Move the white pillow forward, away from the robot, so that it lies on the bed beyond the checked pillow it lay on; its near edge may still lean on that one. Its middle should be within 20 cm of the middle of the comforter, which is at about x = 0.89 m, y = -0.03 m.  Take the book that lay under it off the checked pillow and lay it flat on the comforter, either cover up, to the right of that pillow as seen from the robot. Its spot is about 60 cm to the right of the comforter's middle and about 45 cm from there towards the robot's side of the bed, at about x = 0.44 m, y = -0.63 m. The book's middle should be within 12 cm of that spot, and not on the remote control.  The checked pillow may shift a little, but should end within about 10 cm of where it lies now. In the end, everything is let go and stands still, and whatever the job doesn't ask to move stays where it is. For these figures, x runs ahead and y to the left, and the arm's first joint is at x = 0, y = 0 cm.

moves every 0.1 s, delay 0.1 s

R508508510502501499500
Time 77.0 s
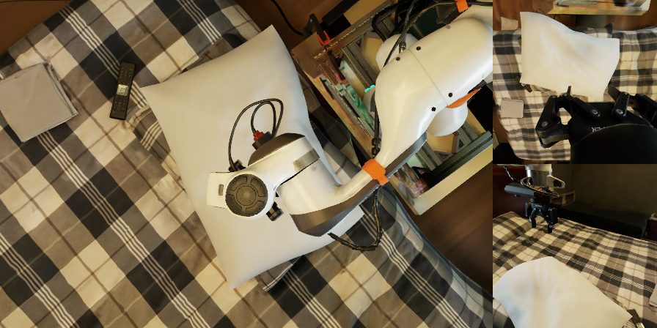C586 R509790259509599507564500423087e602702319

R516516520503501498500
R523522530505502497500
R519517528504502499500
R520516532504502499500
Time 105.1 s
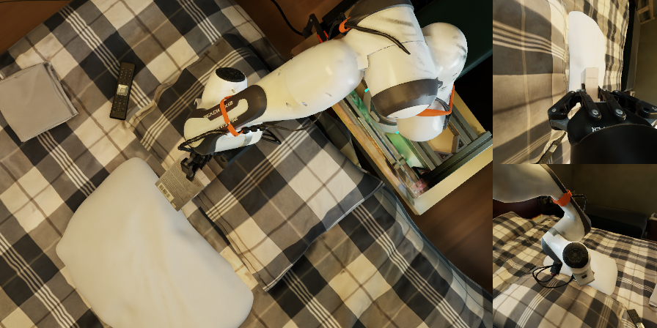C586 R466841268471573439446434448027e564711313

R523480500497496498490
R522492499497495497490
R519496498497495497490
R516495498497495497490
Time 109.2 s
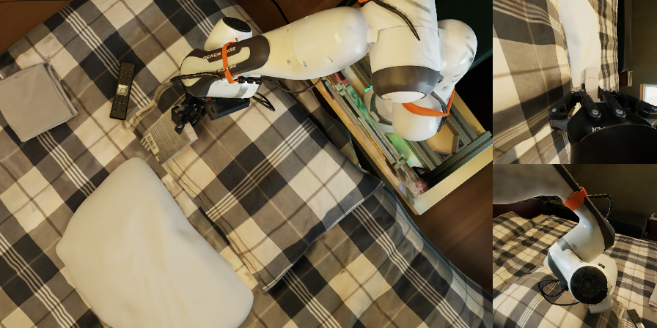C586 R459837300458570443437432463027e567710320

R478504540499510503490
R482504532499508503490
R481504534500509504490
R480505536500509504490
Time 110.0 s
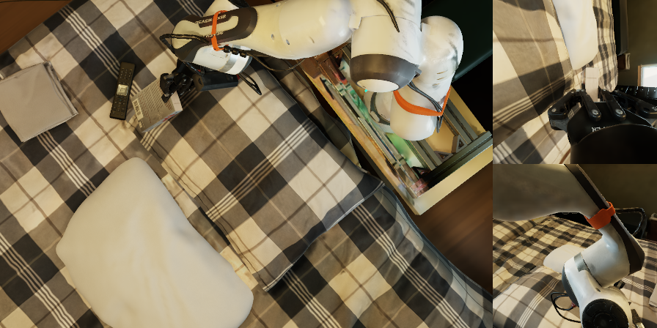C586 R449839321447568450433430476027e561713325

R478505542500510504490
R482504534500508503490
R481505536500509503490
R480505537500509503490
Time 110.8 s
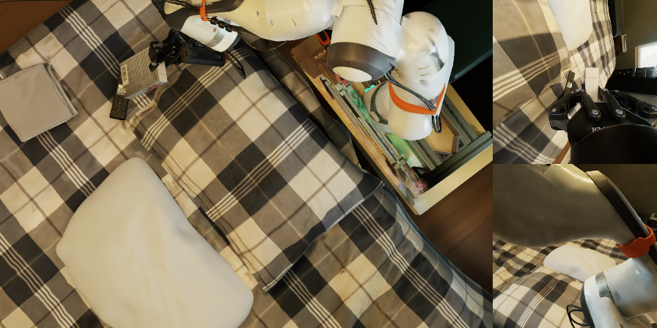C586 R439842342437566458432428488027e554718331

R477505543500510503490
R481504535501508503490
R481506537500509503490
R480508538500510502490
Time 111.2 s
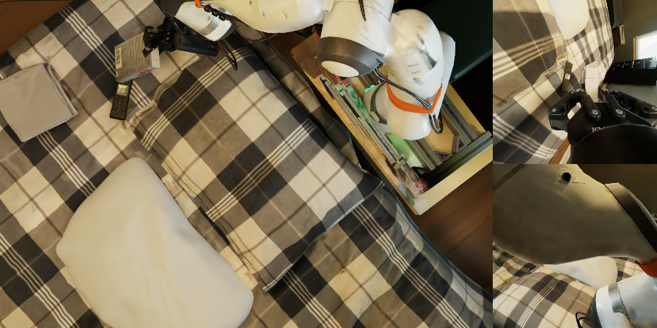C586 R435843353433565463432427493027e551722334

R478509543500510502490
R482507535500508502490
R482511536500510502490
R482514537499512502490
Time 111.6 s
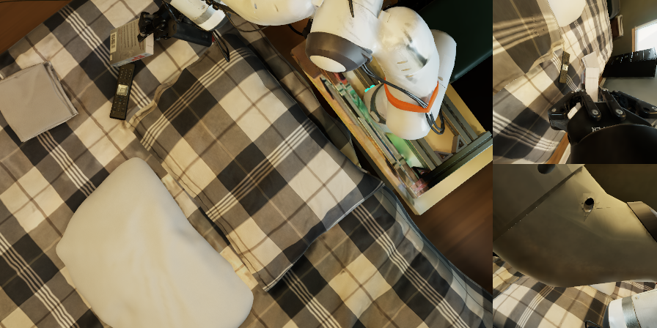C586 R430845363430564468433426498027e547726337

R480517541499513502490
R484514534500510502490
R487521532501508502490
R489528531501506501490
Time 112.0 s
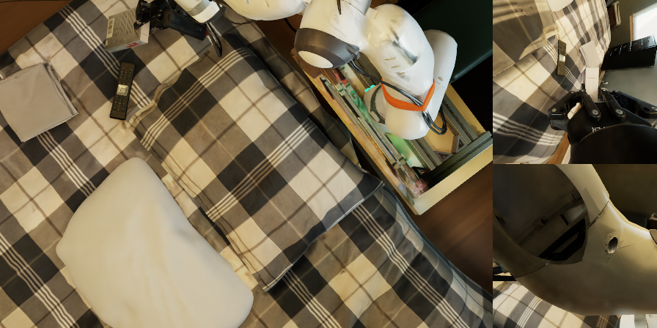C586 R427850373426562474434425506027e543731340

R490534532501504501490
R492527525502503501490
R493531522502502502490
R494534519502501503490
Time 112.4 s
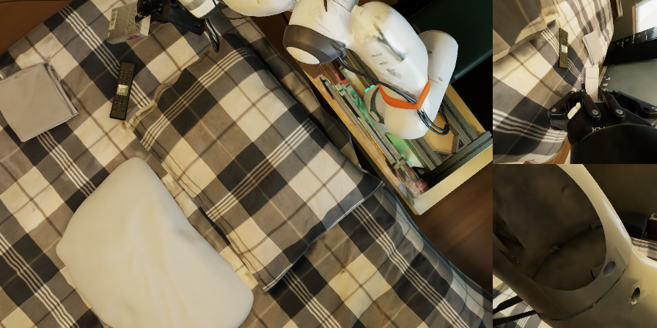C586 R426860382426563477433426509027e539739344

R495531516502500503490
R495531514501499503490
R495528512501499503490
R494523509501500504490
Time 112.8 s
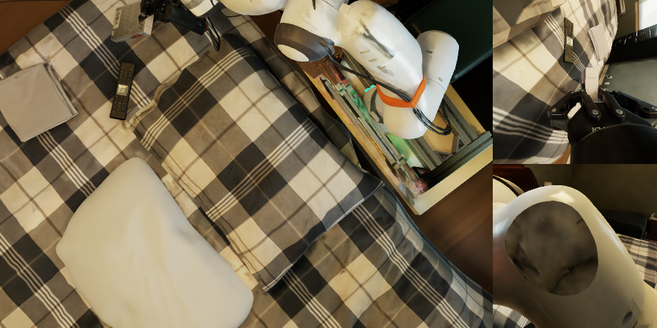C586 R426869385426564477433426509027e536745347

R494519507502500504490
R494511504502500503490
R494504502502499503490
R497507500504498502535
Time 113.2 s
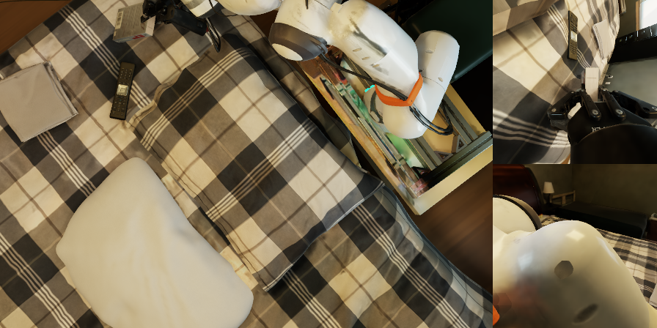C586 R426876387426563477434426509027e534750349

R500514498506496500535
R503521496508495499534
R504526495510494498525
R505529495510494497515
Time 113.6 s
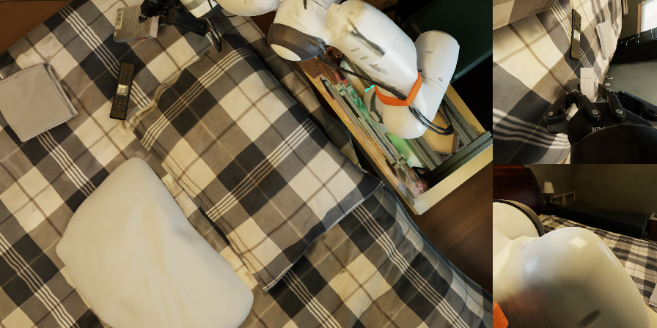C586 R427879386427564477434425505052e533752349

R505530497510494497506
R505528498510495497500
R505525500509496498500
R504521501509497498500
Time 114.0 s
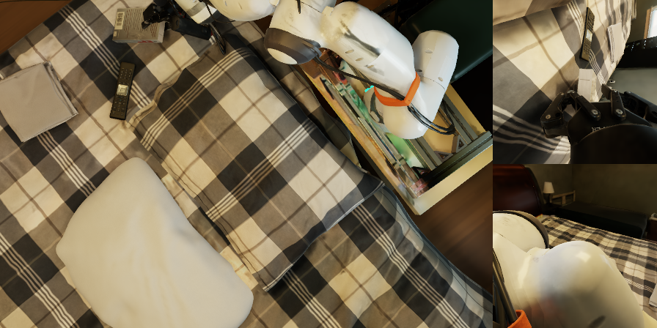C586 R429886384429567476432427497062e531756349

R502514502507498499500
R501511503507499499500
R500510503506499499500
R501510502506499499500
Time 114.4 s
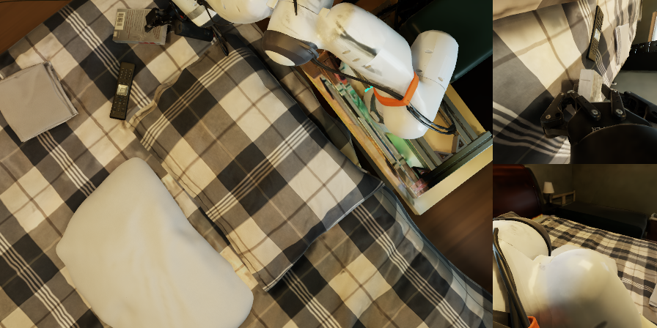C586 R430891384431568477431428492062e530758348

R501512501506499499500
R502513501507498498500
R501511502506499499500
R501507502506499499500
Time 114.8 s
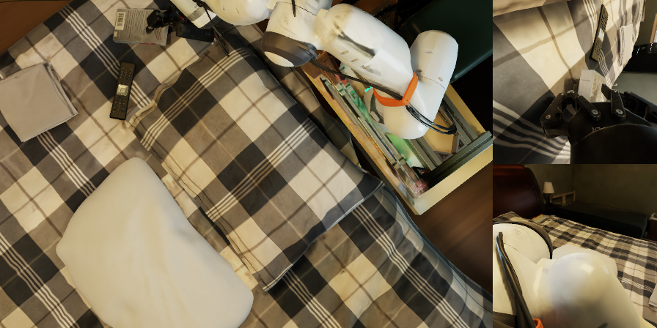C586 R430893384432569477431428490062e529760348

R500504503505500499500
R500502503505500499500
R499502503505500499500
R500502502504500499500
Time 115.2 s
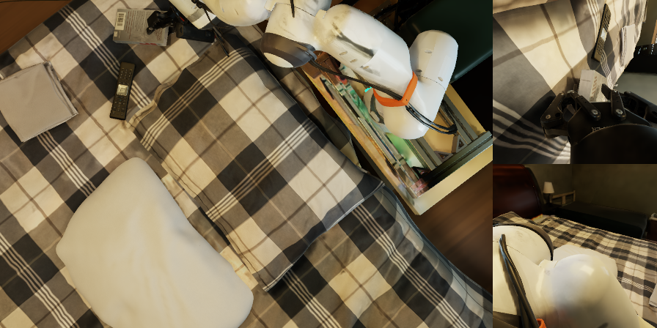C586 R431894384432570478431429488062e529761348

R500502501504500500500
hold
R507501503503499499500
R515500505503498497500
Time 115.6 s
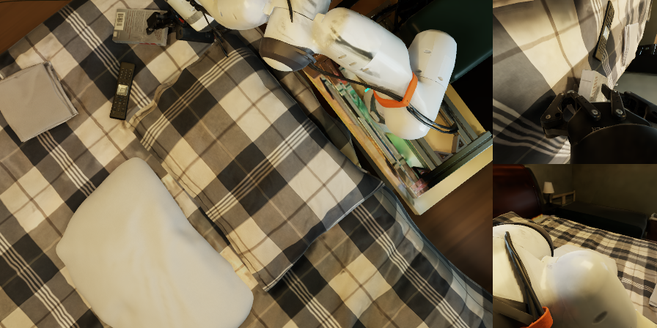C586 R430895384432571480430430486062e528761346

R522499507504498496500
R528498506504497494500
R529491504504496493500
R529483501503496491500
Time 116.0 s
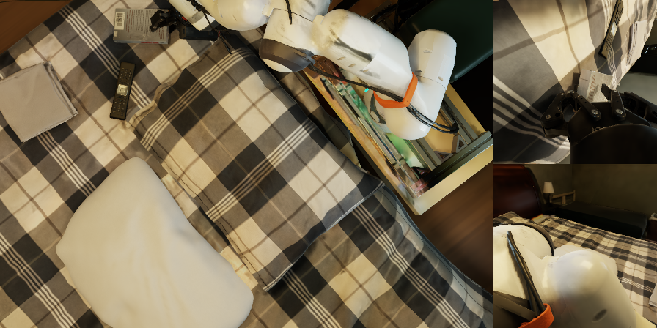C586 R434896387435574483428433482062e528760346

R524467498503496488500
R521455495502498485500
R520441493502500482500
R521433492503501479500
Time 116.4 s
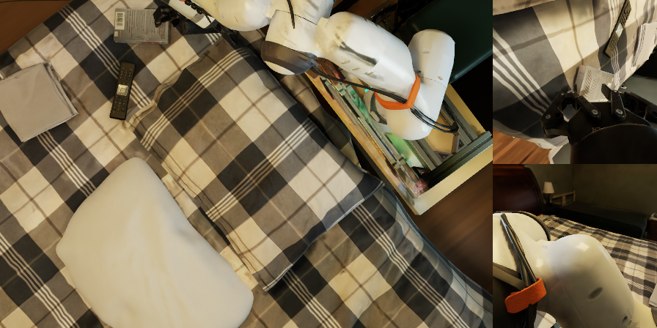C586 R438890390443581485423441475062e529755342

R521449490501501484500
R521468490499502489500
R522489491498502493500
R524502495497502494500
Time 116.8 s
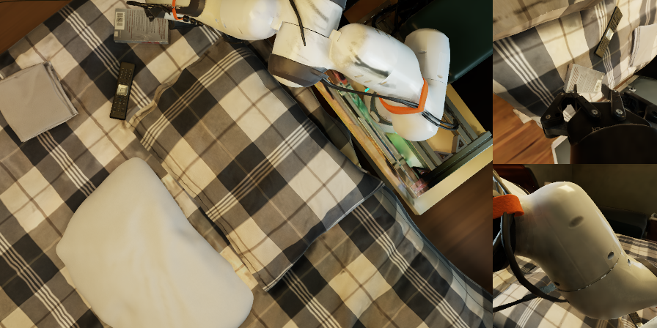C586 R437874389453587488417452472062e531745334

R521505497497502495500
R517503497497501496500
R512499496498501498500
R507496496
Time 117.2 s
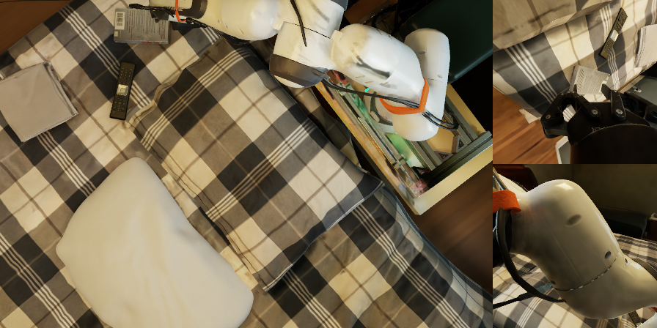C586 R442876389456589488415455474062e532743334

R503495497
R500496498
R499498498
hold
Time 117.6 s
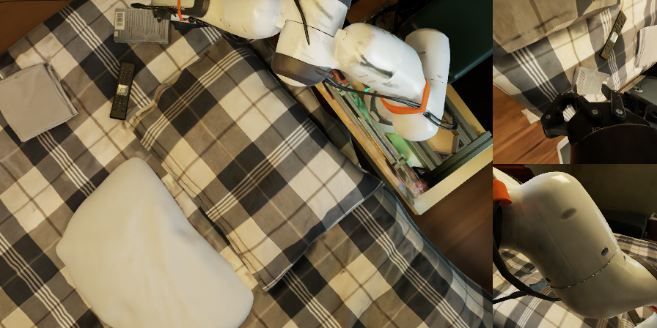C586 R443875388457589488414455475062e533742334

R499502500
R499502500
R499502501
R499502501
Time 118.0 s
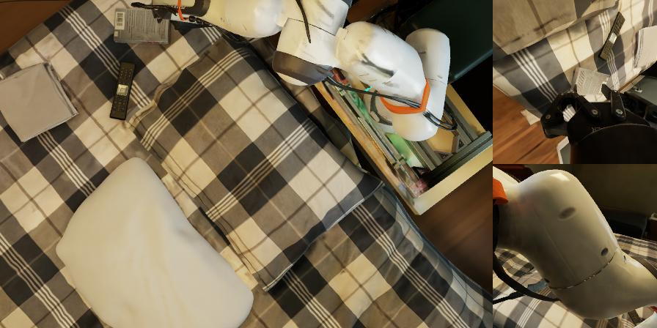C586 R443875388456589487414454475062e533741334

R499502501
R499502501
R499502501
R499502502
R499502502
R499502502
R499502501
R499502502
R499501502
R498501502
R498500502
R498500502
R498500501
hold
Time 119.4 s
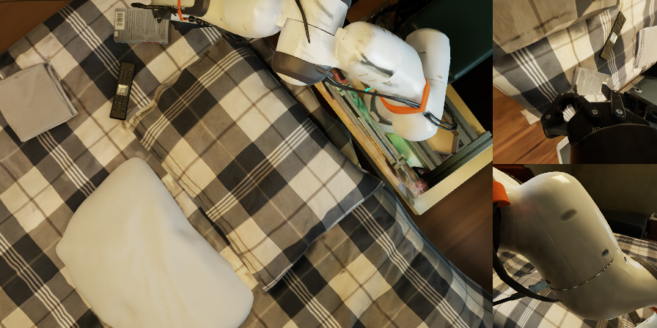C586 R443875388456589487415455475062e533742335

done
